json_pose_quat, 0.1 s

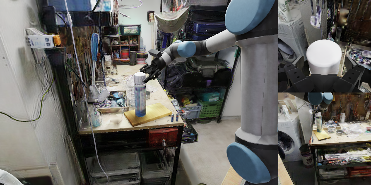R 644 36 245, 28 80 -53, 94 -34 -1, 85. Camera 72 615 560, 64 -63 -44, -71 -71 -1
{"arm": {"position": [0.644, 0.036, 0.245], "rotation": [0.281, -0.718, -0.501, -0.394], "gripper": 0.085}}

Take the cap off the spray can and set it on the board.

{"arm": {"position": [0.643, 0.038, 0.252], "rotation": [0.264, -0.732, -0.493, -0.390]}}
